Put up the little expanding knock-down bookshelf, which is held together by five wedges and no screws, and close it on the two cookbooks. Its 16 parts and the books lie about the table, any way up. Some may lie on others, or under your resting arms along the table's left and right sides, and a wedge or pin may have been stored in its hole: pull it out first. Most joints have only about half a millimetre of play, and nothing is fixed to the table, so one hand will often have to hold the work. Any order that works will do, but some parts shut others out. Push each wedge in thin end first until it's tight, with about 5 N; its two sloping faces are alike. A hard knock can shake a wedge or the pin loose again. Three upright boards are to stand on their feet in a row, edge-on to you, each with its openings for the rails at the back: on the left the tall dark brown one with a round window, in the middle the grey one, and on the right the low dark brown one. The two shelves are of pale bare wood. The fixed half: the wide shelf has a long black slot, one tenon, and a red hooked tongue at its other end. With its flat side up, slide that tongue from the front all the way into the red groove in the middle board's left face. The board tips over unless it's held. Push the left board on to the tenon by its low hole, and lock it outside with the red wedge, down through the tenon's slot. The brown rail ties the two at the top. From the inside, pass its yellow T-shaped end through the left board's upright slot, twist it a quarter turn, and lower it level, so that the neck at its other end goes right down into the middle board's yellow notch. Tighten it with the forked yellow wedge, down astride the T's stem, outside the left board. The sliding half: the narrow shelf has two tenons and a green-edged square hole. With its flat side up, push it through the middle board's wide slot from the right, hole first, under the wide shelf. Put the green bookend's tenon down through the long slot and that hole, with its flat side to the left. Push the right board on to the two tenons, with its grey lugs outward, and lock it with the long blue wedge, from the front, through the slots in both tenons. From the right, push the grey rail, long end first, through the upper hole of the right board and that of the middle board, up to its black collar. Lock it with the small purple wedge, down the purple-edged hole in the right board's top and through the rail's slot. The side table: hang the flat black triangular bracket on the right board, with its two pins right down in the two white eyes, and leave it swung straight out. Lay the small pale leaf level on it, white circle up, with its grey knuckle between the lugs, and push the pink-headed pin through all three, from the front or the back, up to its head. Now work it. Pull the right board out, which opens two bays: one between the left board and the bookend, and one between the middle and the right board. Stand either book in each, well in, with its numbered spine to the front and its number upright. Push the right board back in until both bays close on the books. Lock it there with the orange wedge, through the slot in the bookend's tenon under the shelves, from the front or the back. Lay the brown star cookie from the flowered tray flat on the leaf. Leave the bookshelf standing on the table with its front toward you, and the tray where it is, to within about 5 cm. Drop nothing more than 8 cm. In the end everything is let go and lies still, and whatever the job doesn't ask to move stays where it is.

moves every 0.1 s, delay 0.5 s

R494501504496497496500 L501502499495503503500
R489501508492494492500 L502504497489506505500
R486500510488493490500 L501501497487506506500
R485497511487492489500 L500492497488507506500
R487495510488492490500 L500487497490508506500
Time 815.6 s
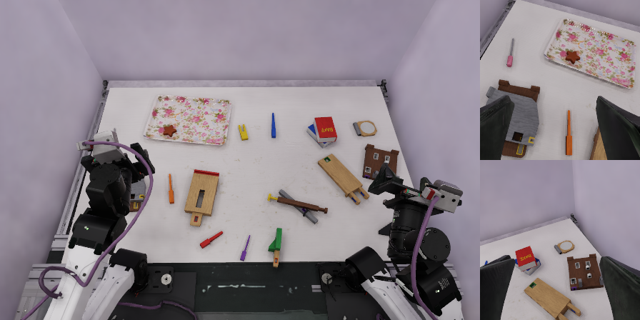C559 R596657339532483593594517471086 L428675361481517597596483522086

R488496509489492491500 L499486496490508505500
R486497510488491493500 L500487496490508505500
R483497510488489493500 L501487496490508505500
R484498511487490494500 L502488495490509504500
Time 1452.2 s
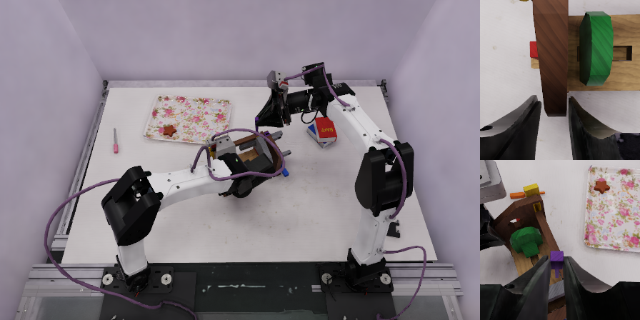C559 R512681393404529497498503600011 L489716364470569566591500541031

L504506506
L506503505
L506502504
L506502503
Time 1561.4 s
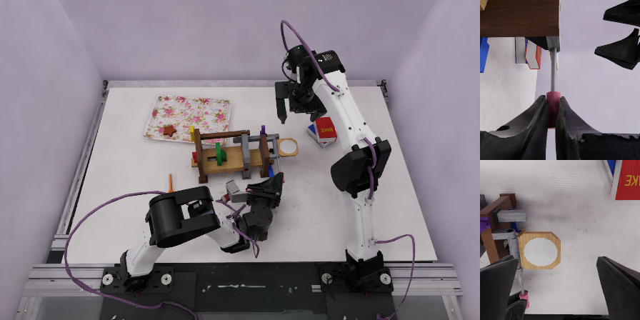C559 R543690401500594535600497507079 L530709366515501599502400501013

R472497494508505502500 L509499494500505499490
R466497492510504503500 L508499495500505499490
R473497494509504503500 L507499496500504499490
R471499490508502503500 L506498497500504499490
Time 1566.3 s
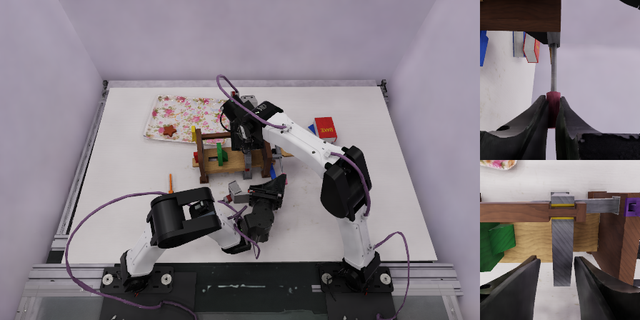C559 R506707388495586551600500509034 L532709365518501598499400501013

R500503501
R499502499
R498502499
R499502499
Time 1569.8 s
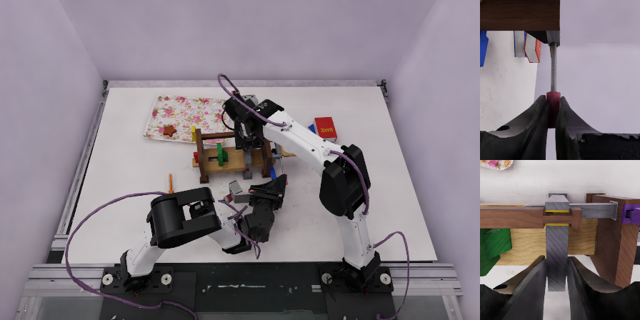C559 R507708389495587549599500510018 L532709364518501598502400501013

L497501516
R500500499500500501490 L498501513
R499499501 L500501509500500499490
L500501508
L500501507
R498499500 L500501508
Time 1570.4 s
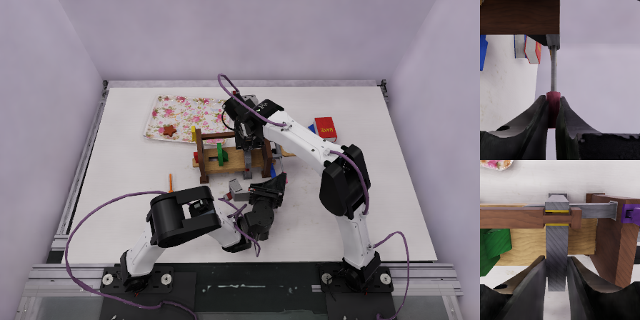C559 R507708389495587549600500510018 L532709366519501598502400501013

R498499500 L500501507
R498499500 L500501508
L500501507
L500501507
L500501505
L500501502
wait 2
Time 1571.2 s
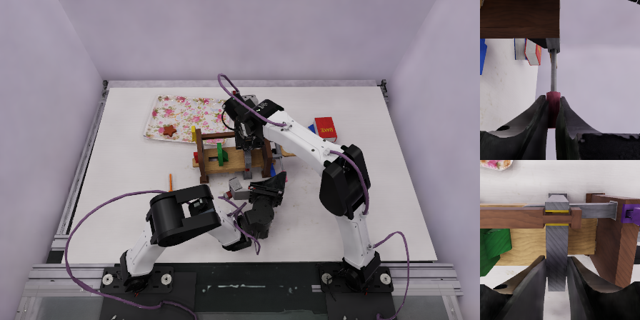C559 R507708389495587549600500510018 L532709367519501598503400501013

hold
hold
hold
hold
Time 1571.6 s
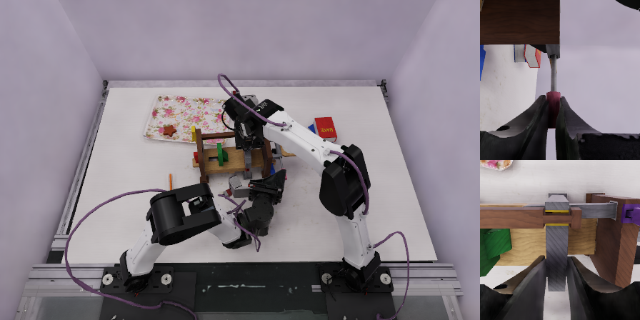C559 R507708389496587549600500510018 L532709369518501598502400501013

R500500499 L499501503500499500490
R500500497499500500490 L498500507
R500501498 L497500509
R501501498 L497501510
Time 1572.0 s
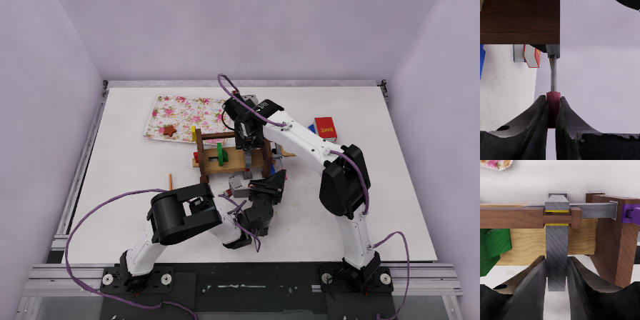C559 R507708389496587549600500510018 L532709369518501598501400500014

R501500498 L497501510
R501500498 L497501509
R500500498 L497501509
R501501498 L498500510
R501500498 L498501510
L497501510
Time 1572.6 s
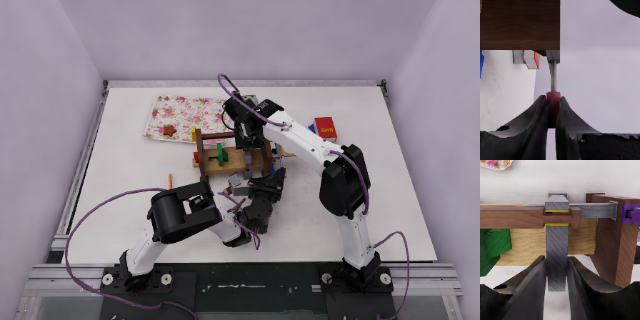C559 R507708389496587549600500510018 L531709371519501598501400500014

L497501509
L497500509
L497500510
L497500510
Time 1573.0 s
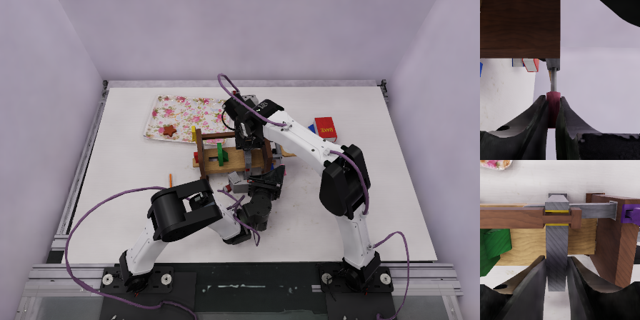C559 R507708389496587549600500510018 L531709373519500598501400500014

L497500510
L497501510
L496501510500497501490
L496500512500497502490
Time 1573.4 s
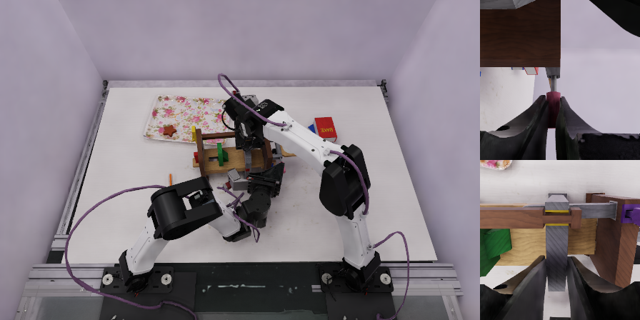C559 R507708389496587549600500510018 L531709375519500598500400500014

L495500513500497502490
L495500512500497502490
R500500500500499500490 L497500507500498502490
R499499502501499501490 L500501503500499502490
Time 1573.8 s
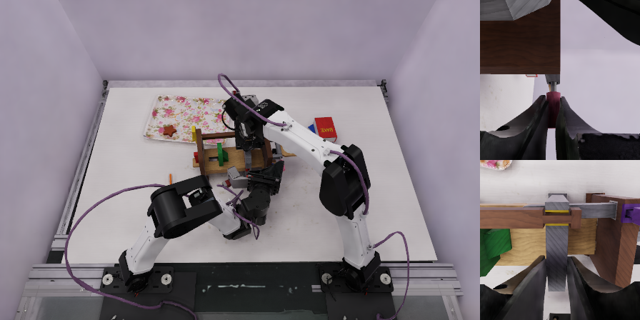C559 R507708389496587549600500509018 L531709376519500598500400500014

R499499502 L499500503
R499499501 L499501503
R498499501 L499501503
R498499501 L499501503
